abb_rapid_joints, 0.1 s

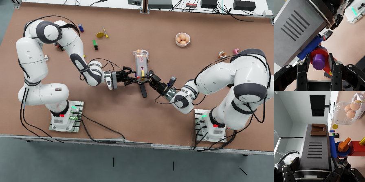R joints 73 6 5 -163 -153 98 -96, 219 -33 216, 63 78 1, 0 2 -100, 79. L joints 11 43 -46 -148 -126 111 -118, 255 34 138, 11 -99 5, -69 -11 -72, 46. Camera -302 10 1276, 36 1 -93, 6 -100 1
T_ROB_R: MoveAbsJ [72.7,6.2,5.4,-162.7,-153.3,98.4,-95.6], vmax, fine, tool0;
T_ROB_R: g_MoveTo 78.6;
T_ROB_L: MoveAbsJ [11.2,43.1,-45.6,-148.0,-125.9,110.8,-118.0], vmax, fine, tool0;
T_ROB_L: g_MoveTo 45.6;

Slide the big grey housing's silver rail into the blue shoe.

T_ROB_R: MoveAbsJ [72.7,6.5,5.5,-162.5,-153.2,98.4,-95.6], vmax, fine, tool0;
T_ROB_R: g_MoveTo 88.4;
T_ROB_L: MoveAbsJ [11.4,42.9,-45.6,-148.2,-125.9,110.8,-118.0], vmax, fine, tool0;
T_ROB_L: g_MoveTo 50.1;
